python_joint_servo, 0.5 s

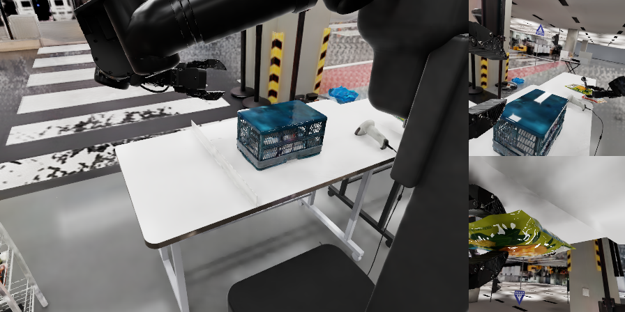R joints 12 -42 13 -51 16 8 -33, 292 -708 77, 72 -61 -33, 25 -21 95, 44. L joints -50 64 -63 -69 -35 -67 13, 440 203 356, 25 -93 -27, -26 21 -94, 63. Camera -361 584 660, 74 -39 -55, -47 -88 1
right.servo_j([0.215, -0.730, 0.227, -0.896, 0.272, 0.136, -0.585])
right.gripper.move(0.044)
left.servo_j([-0.875, 1.125, -1.101, -1.199, -0.612, -1.175, 0.233])
left.gripper.move(0.063)

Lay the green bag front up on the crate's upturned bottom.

right.servo_j([0.604, -0.876, 0.075, -1.436, 0.270, 0.283, -0.655])
right.gripper.move(0.040)
